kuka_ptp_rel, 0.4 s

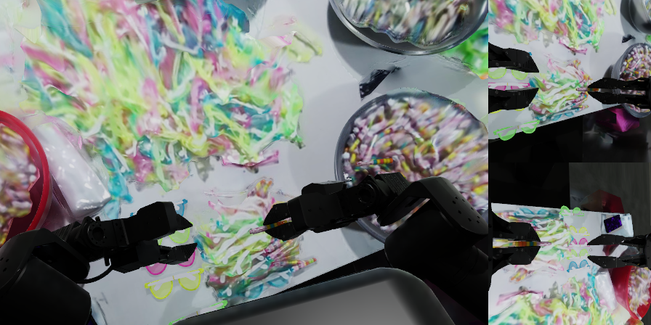R joints 28 -32 18 -134 30 30 70, 208 -69 140, 0 59 -81, 100 -1 -1, 9. L joints 0 57 -39 -139 -7 52 -52, 229 98 148, 1 -46 -89, -100 -2 0, 31. Camera 152 4 959, 23 -6 -97, -26 -97 0

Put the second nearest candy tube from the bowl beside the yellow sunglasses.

R: PTP_REL {A1 -2.76, A2 2.47, A3 5.11, A4 0.14, A5 3.76, A6 3.41, A7 0.23}
R: GRIP(2.1)
L: PTP_REL {A1 -3.08, A2 -4.99, A3 -6.96, A4 -0.30, A5 -4.54, A6 4.90, A7 0.52}
L: GRIP(30.3)
